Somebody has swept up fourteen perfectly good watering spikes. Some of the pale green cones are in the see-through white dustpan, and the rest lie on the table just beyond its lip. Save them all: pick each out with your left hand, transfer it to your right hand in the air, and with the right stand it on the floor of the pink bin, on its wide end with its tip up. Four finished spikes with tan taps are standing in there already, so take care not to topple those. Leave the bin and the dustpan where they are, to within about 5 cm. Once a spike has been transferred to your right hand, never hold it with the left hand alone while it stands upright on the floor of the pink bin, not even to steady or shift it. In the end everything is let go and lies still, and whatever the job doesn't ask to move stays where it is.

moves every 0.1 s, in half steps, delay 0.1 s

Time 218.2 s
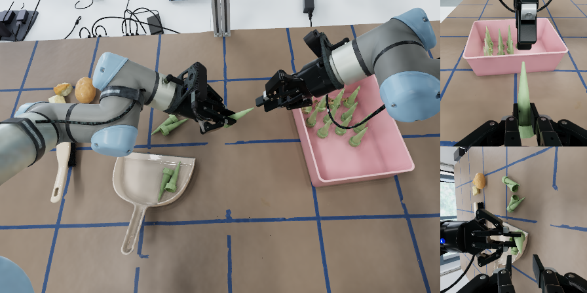C565 R520642343423564498564577501032 L504657343577564501502499400019

hold
hold
hold
hold
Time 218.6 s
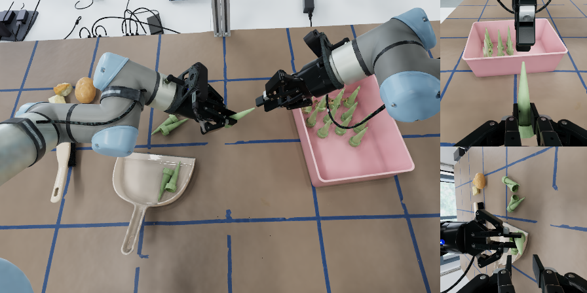C565 R520642343423564498564577501032 L505656343577564501502500400019

hold
R493506500
R484514501
R467528500500500497500
R451542498
R443548499
R441552498500498497500
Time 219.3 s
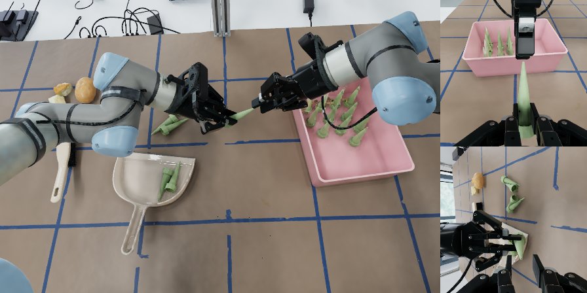C565 R517645343424565498565576501032 L505656343577564501502500400019

R451542498
R461532498
R474520498498500499468
R486512499500500500468
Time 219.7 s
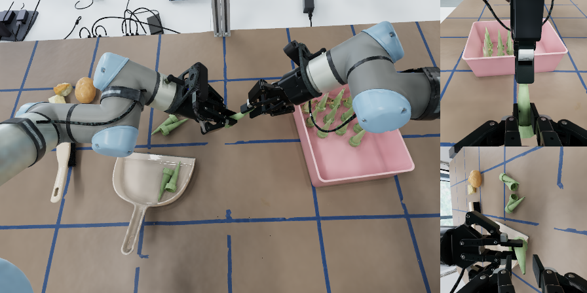C565 R511650343425566498566576501032 L505657343577564501502500400019

R494506498500500500468
R497502498
R498502499500500500480
R498500499500500500490
